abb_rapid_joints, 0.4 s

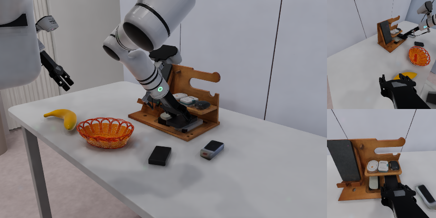R joints 38 107 -145 -82 0 63 84, 446 -137 55, 64 -2 -77, -2 -100 1, 54. L joints 8 -70 113 112 113 41 -157, 293 252 119, 44 -37 -82, -65 -76 0, 61. Camera -152 -612 371, 69 63 -35, 67 -74 0
T_ROB_R: MoveAbsJ [38.4,106.6,-144.5,-82.1,-0.1,63.1,83.9], vmax, fine, tool0;
T_ROB_R: g_MoveTo 53.8;
T_ROB_L: MoveAbsJ [8.5,-69.9,113.2,111.7,112.5,41.1,-156.8], vmax, fine, tool0;
T_ROB_L: g_MoveTo 60.8;

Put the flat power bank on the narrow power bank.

T_ROB_R: MoveAbsJ [41.7,107.7,-143.0,-74.6,2.6,57.9,82.6], vmax, fine, tool0;
T_ROB_R: g_MoveTo 38.5;
T_ROB_L: g_MoveTo 62.0;
